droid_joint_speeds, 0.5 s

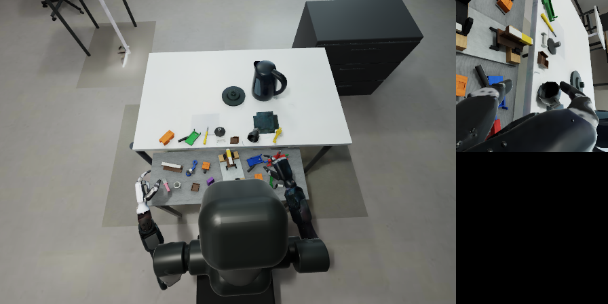R joints 0 -22 5 -21 -36 -10 -1, 401 -153 118, 56 66 -49, 61 7 79, 57, tips -1 91 169, -5 167 181, -10 98 117, -31 99 119, -48 100 120. L joints 11 18 29 -18 -10 -6 -10, 331 376 161, 71 -70 1, 64 65 42, 51, tips -8 103 160, -6 176 167, 8 110 110, 33 113 109, 41 114 111. Camera 40 24 1092, 40 1 -92, -2 -100 -2

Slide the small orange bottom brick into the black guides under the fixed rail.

[-0.28, -0.08, 0.39, -0.12, -0.47, 0.16, 0.27, 0.28, 0.000, 0.000, 0.000, 0.000, 0.000, 0.000, 0.000, 0.000, 0.000, 0.000, 0.000, 0.000, 0.000, 0.000, 0.000, 0.00, 0.00, 0.00, 0.00, 0.00, 0.00, 0.00, 0.45, 0.000, 0.000, 0.000, 0.000, 0.000, 0.000, 0.000, 0.000, 0.000, 0.000, 0.000, 0.000, 0.000, 0.000, 0.000]
